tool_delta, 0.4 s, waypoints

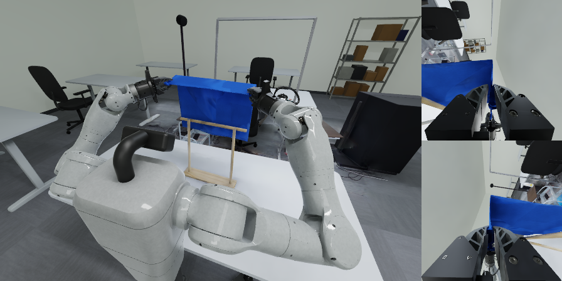R 151 203 685, -45 -11 89, 7 98 16, 9. L -188 196 828, 85 -16 51, -7 -98 -18, 9. Camera 773, 0 53 85, 100 0 0

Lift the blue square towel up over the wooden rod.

R501399507503500498491 L507591500498500501491
